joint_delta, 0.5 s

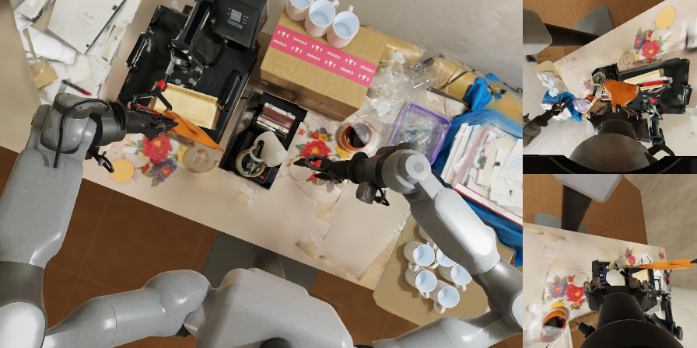R joints 38 48 -68 101 17 32 -59, 392 53 348, -17 58 -80, 6 82 58, 88. L joints 50 59 6 -106 70 -29 -53, 364 414 469, 34 -38 -86, 33 91 -27, 11. Camera 284 145 1331, 5 2 -100, 37 -93 0

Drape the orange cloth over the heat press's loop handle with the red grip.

R500500500500500500500501 L577514456632466494438489
